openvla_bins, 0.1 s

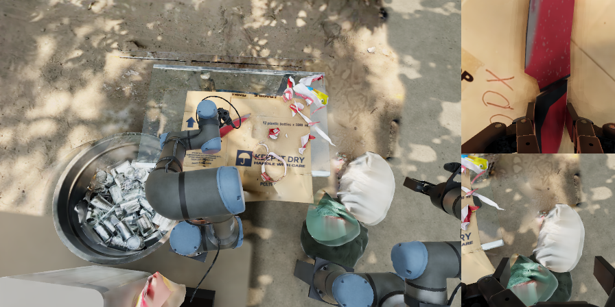R 589 94 843, 15 -15 98, 96 28 -11, 87. L -88 -72 1306, 0 30 95, 60 76 -24, 34. Camera 1246, 0 -29 -96

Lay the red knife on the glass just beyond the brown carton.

128 128 128 128 128 128 254 131 116 119 128 128 128 0
